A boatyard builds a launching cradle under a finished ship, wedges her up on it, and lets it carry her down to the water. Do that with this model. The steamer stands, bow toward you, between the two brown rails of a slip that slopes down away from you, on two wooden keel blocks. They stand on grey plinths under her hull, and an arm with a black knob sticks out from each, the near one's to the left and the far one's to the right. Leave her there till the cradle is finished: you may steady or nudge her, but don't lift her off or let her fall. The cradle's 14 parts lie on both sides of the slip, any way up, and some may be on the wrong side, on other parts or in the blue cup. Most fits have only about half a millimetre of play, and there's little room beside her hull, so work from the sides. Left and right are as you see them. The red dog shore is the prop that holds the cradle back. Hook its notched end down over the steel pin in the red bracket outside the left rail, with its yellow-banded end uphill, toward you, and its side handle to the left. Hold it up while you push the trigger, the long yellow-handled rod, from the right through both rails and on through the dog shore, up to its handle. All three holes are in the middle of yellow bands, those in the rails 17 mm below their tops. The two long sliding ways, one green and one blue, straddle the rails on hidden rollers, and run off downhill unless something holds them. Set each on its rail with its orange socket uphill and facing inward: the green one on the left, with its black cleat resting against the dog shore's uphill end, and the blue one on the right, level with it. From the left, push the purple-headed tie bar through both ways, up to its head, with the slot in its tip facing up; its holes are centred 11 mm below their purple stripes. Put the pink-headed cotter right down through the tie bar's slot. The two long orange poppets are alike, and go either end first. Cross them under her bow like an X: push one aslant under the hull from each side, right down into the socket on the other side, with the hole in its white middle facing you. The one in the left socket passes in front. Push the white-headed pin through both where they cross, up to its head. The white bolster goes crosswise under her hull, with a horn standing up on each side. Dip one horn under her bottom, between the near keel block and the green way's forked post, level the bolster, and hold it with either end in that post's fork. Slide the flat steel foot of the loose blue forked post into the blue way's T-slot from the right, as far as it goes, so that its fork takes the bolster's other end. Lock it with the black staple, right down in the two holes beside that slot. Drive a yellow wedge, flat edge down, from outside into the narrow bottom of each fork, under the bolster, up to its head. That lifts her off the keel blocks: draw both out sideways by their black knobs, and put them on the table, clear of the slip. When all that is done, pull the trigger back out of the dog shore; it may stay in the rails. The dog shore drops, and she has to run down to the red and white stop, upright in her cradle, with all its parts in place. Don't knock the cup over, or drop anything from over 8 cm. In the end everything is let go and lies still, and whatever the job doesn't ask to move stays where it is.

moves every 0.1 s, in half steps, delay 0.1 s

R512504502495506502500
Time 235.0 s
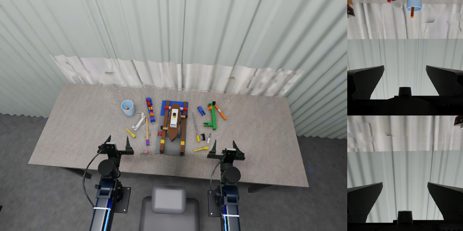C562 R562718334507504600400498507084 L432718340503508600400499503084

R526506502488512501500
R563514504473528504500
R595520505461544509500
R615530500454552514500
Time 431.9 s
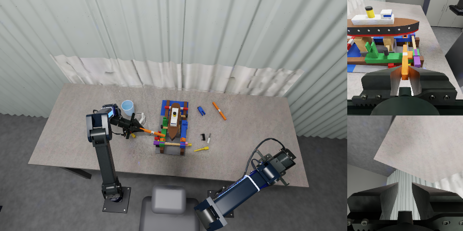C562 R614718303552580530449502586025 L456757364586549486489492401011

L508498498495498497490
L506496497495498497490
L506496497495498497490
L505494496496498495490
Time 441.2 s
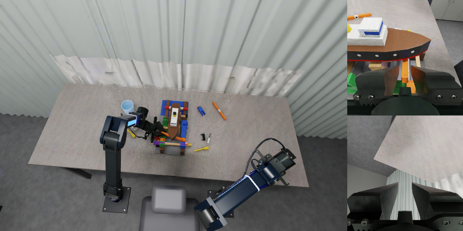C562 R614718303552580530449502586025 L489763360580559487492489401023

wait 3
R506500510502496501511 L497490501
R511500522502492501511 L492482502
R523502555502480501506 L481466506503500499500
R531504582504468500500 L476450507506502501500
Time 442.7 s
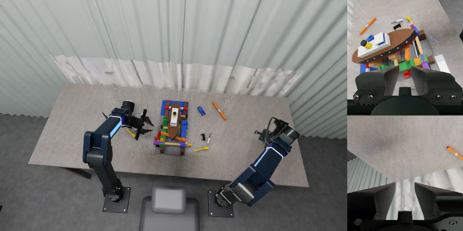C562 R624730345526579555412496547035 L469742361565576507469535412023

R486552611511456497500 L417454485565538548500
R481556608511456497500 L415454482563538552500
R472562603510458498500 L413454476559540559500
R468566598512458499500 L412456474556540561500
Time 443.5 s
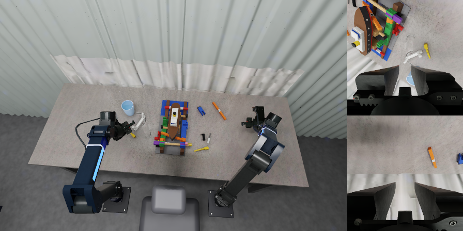C562 R615755382495572570400495497035 L439724349521587544412537470023

R437582566513460500500 L428466461526528562500
R434582560513460500500 L438472467521522554500
R432582550513464500500 L458480480513516539500
R431580540513466500500 L472484489508510527500
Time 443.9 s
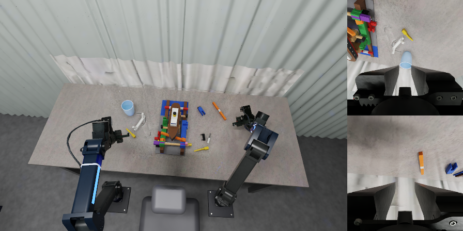C562 R603770394478567571404497474035 L428719341500584555401507489023

R438568531511470501500 L485488499506506514500
R446558521509474500500 L492490502505502507500
R462540512506482501500 L494490506505500503500
R472528506504488502500 L497490505505500503500
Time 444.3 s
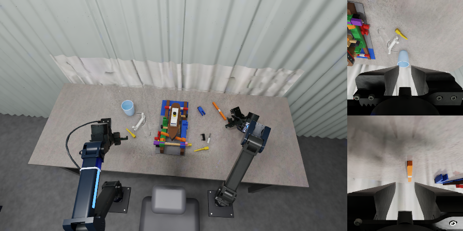C562 R593782399467562571409499458035 L425719340496583555400500492023

R486516501503494504500 L497490505505500503500
R491508500 L497490505505500503500
R493508496 L497492505505500503500
R492510494 L499494506
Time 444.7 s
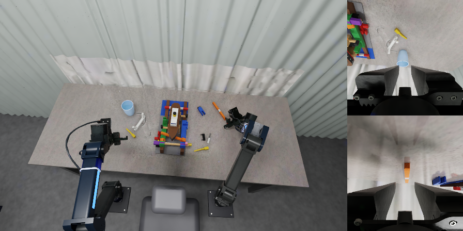C562 R592783400465561571410501456035 L425718340495583556400499492023

R492510494 L500496504
R492510494
R496508495
R497506496
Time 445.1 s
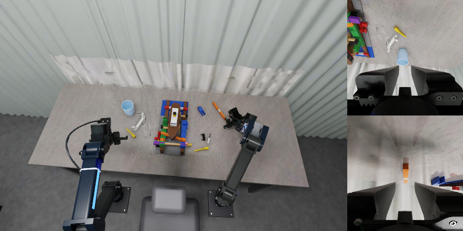C562 R591784400464561571411500455035 L425718341494582557400499492023

hold
hold
hold
R498508504
R497514505
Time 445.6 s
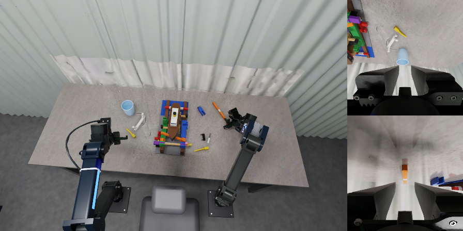C562 R591785400463561571411499455035 L425718341494582557400499492023

R493526512
R490534519
R491534520
R495530518
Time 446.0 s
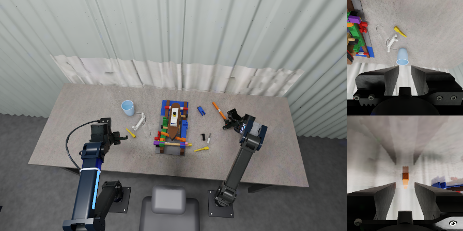C562 R591790401463561570411498455035 L425718341494582557400499492023

R497516514
R500508509
R501502507
R506502506
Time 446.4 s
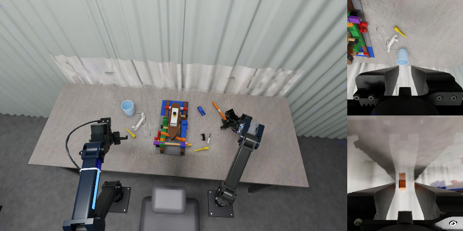C562 R588793403462561570411498453035 L425718341494582557400499492023

R504502505499502497464
R505500503499502497464
R504500502499502497478
R502502501499502497489
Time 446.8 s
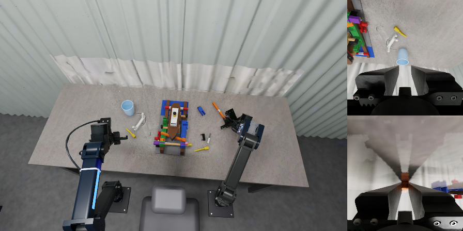C562 R588793403462560570411499454011 L425718341494582557400499492023

R504502502499502497489
R502502501499502497489
R502502501
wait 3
R503492499
R503484499
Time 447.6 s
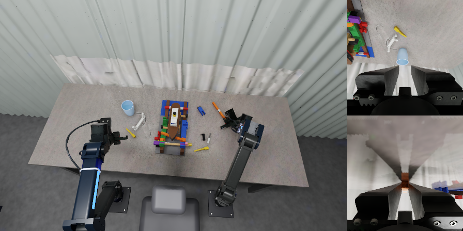C562 R589793403463561570411499454011 L425718341494582557400499492023

R496462498500498500490
R493444496500496500490
R474432489496484495490
R457432479491474491490
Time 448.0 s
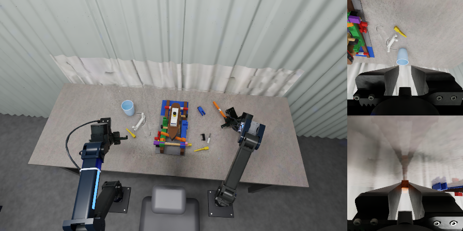C562 R589788402465563569411500455011 L425718341494582557400499492023

R437436457485464485490
R421436444483456484490
R419436432483452484490
R424436426482452486490
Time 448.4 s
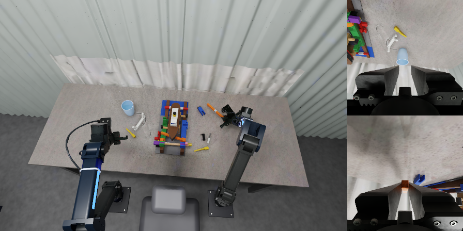C562 R579775395459573554422503437011 L425718341494582557400499492023

R429442417483452489490
R433446412485454490490
R434452406486452492490
R435454404485450494490
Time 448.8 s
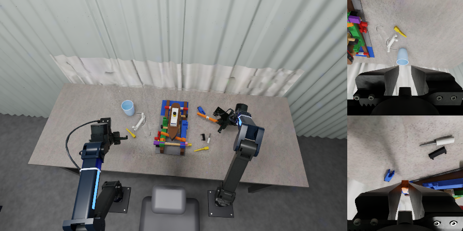C562 R567765380453582533443501418011 L425718341494582557400499492023

R437454401486450497490
R443452399487452500490
R449452405487456502490
R453454409488458505490
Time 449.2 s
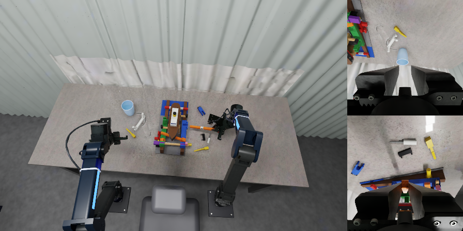C562 R557757363451586511470495405011 L425718341494582557400499492023

R455470431492468507490
R458482448494476508490
R455500474497486510490
R452510488499494511490
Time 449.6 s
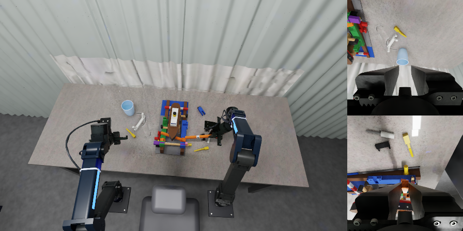C562 R550753352449586497488489401011 L425718341494582557400499492023

R460510499502498510490
R467504503503502511490
R478496502502502510490
R486492501502502510490
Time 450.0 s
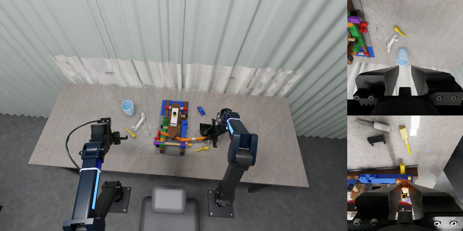C562 R545756351449586496491490401011 L425718341494582557400499492023

R487488502502502510490
R487488502500502509490
R488488501500502509490
R488488501500500509490
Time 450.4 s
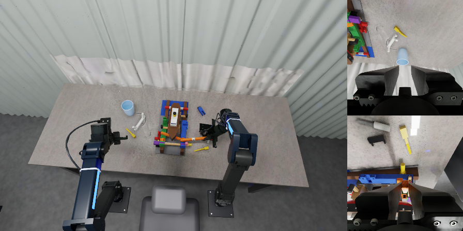C562 R545757351448586496491490401011 L425718341494582557400499492023

R491490500501500507490
R496494500
hold
hold
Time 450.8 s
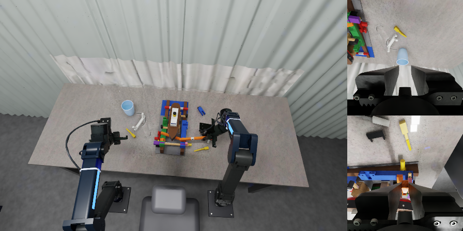C562 R543755351446584496491490401011 L425718341494582557400499492023

hold
hold
R485506499
R470512500
R463514505
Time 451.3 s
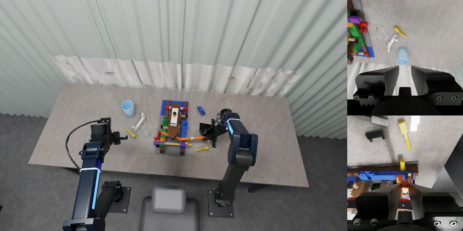C562 R543756351445584497490489401011 L425718341494582557400499492023

R460514508
R460514508498502499490
R460512506
R462512507499502497490
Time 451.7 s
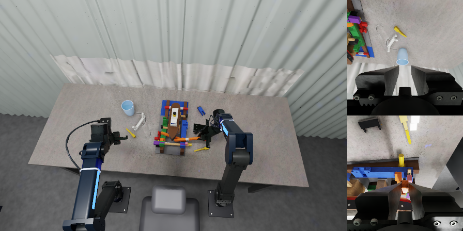C562 R536758351446584496491490401011 L425718341494582557400499492023

R462512507
R465506511500500491490
R468498513500500484490
R474494515499500481490
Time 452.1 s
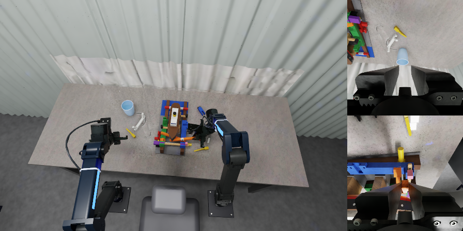C562 R528759352447585495491489401011 L425718341494582557400499492023

R478496511498502483490
R486500506499502486490
R491506504498502490490
R493510505501502494490
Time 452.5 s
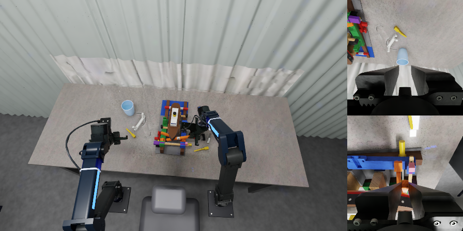C562 R522757353454589494491489401011 L425718341494582557400499492023

R490512506
R490512506
R487512507
R490512506
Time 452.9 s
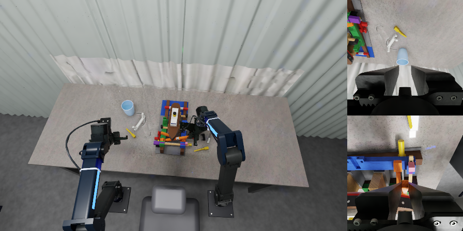C562 R521758353455589494490488401011 L425718341494582557400499492023

R495510504
R502508505
R503506506
R502506505
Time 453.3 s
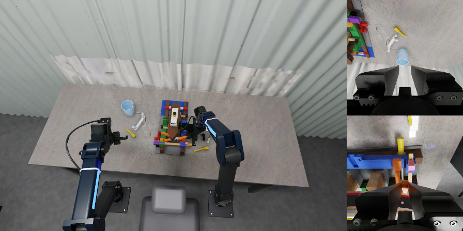C562 R519759353455589494490488401011 L425718341494582557400499492023

R502506505
R502504505
R501502503
hold
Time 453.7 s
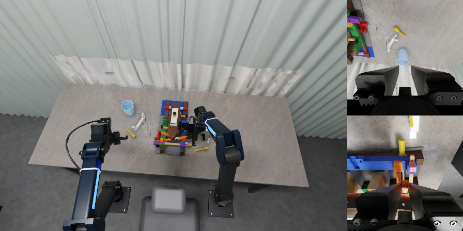C562 R520759353456590494490489401011 L425718341494582557400499492023

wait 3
R497500501499500502490
R497502501
R491504500
R486506501
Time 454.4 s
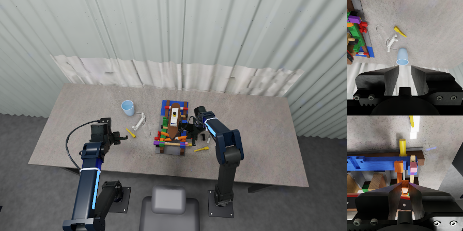C562 R520760354456590495490489401011 L425718341494582557400499492023

R487504500
R487504500
R486504501
R486504501
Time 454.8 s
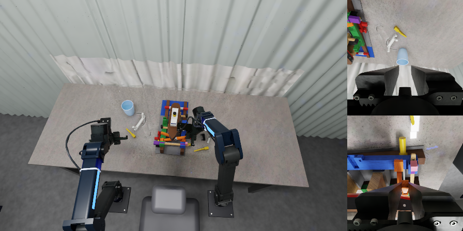C562 R518761354456590495489489401011 L425718341494582557400499492023

R491504500
hold
hold
hold
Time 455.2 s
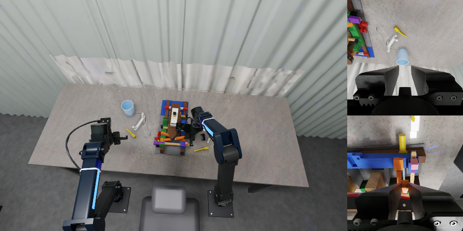C562 R516761354456590494490489401011 L425718341494582557400499492023

R493502501498498499490
R486502501499498497490
R483502502498500495490
R483500502499500493490
R490500502
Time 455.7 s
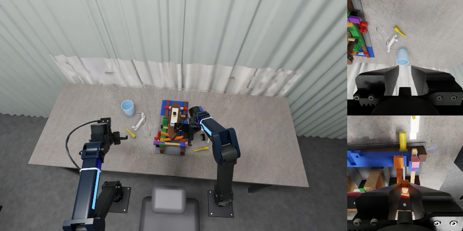C562 R514761354458590494490489401011 L425718341494582557400499492023

R490502502
R487502502501500503490
R489502503
R489502503
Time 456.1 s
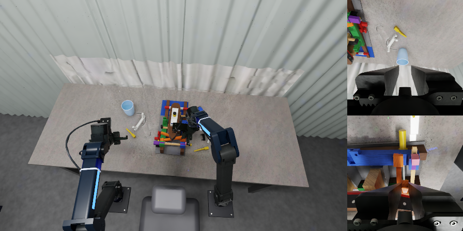C562 R513761354459591493490488401011 L425718341494582557400499492023

R489502503
R489502503
R489502503
R491502504
R491500504
R491500504
R491500504
R491500504
R491500504
R491500504
R491500504
R491500504
R491500504
R491500504
R496500503501500503514
R500500500500500500513
R500500500500500500511
R507498495
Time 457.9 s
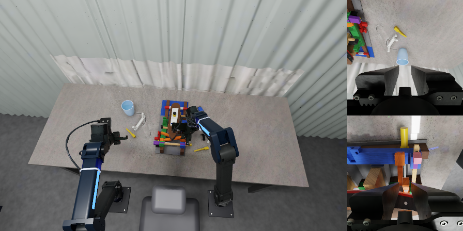C562 R512762355459591494490489401022 L425718341494582557400499492023

R507498495
R507498495
R506498497
R506498497
R505498496
R504498497
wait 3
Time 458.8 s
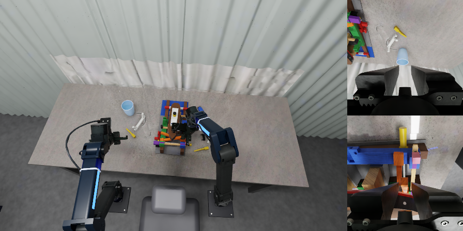C562 R512762355459591494490489401023 L425718341494582557400499492023

hold
R504492502
R505484503
R507466504
R512456504
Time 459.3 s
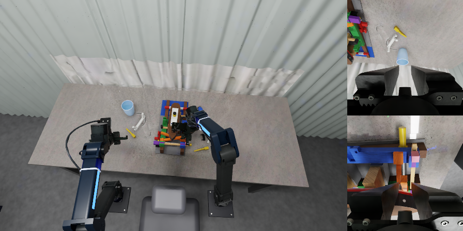C562 R512760355459591494490489401023 L425718341494582557400499492023

R512462502
R509476500
R505490498
R503496499
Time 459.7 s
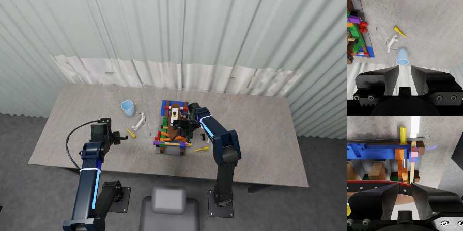C562 R513753355459591494490489401023 L425718341494582557400499492023

hold
hold
hold
R508494506496506498506
R512490511493514496506
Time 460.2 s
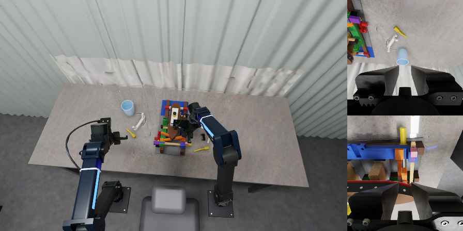C562 R514753355459591494490489401024 L425718341494582557400499492023

R533486520485536490500
R549488526479554484500
R564512532475570480500
R571538533473578479500
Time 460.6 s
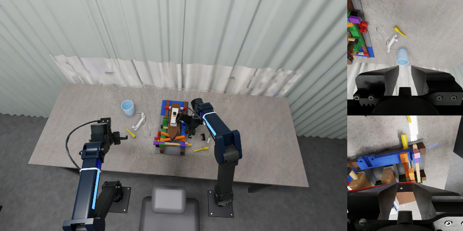C562 R520750360464593496467483407028 L425718341494582557400499492023

R573562530471582478500
R574568531476584478500
R575570529477584479500
R577570530480584478500
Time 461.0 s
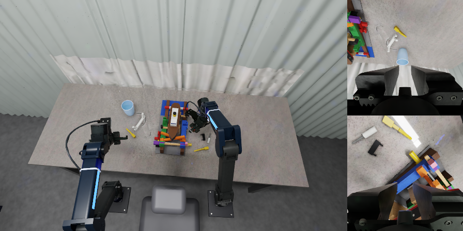C562 R531758364474596495429477433028 L425718341494582557400499492023

R580570524482584479500
R580570520483584477500
R581568514485582476500
R580568511487580477500
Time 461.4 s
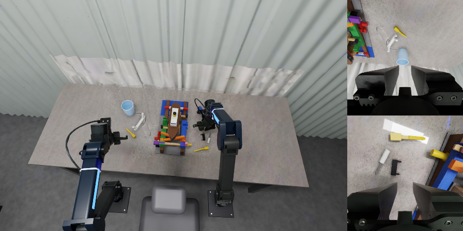C562 R547772369486599493402485485028 L425718341494582557400499492023

R570564505491570479500
R560562502492562482500
R538560500494540486500
R522562498496522491500
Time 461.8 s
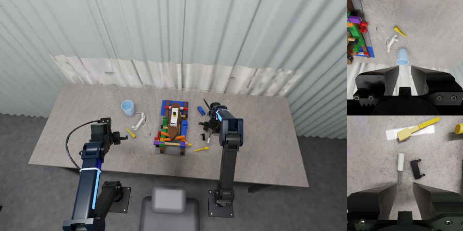C562 R558783370493599491403496526028 L425718341494582557400499492023

R510554498498510495500
R505546498500504496500
R505532498
R505522498
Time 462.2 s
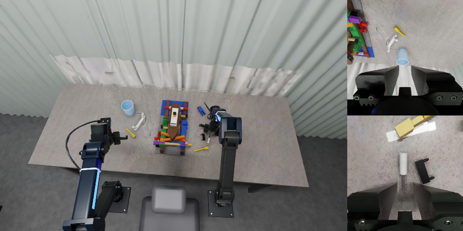C562 R560791369495599491405498532028 L425718341494582557400499492023

R505512498
R505510498
R505508496499502497471
R505508496499502497471
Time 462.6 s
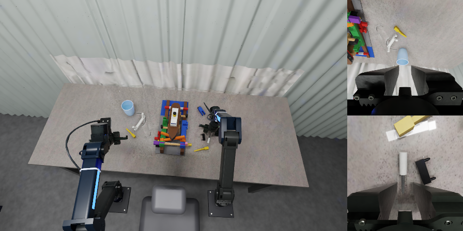C562 R560793370495599491405498532022 L425718341494582557400499492023

R505508496497502496483
R505506498499502497495
R504504497499502497495
R504504497499500497496
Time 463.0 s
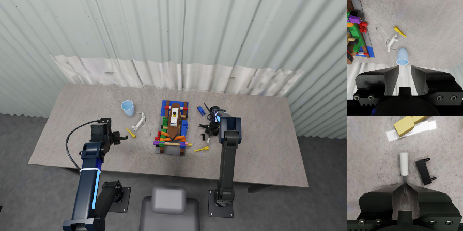C562 R560793370495599491405498532005 L425718341494582557400499492023

R504504497
R504504497
R504504497
R504504497
R504504497
R504504497
R504502497
R504504497
R503504499
R504504497
R504502497
R503502499
R503502499
R503502499 L510502507500504496507
R504504497 L518502512499508493507
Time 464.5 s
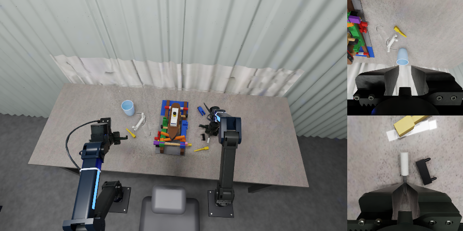C562 R560793370495600491405498532005 L425718341494582557400499492025

R504502497 L549506531500520484500
R503502499 L576510545498530474500
L600510551497538467500
L611510550495540463500
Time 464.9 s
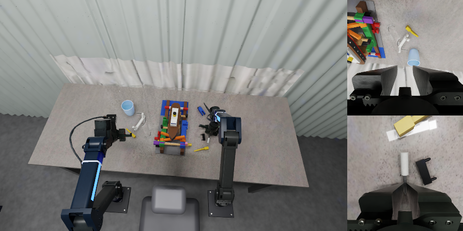C562 R560793370495600491405499532005 L432720345507583556400507502030

R503502499 L620510543496542461500
R503502499 L621512537494542460500
L622510526492542460500
L623510520490542459500
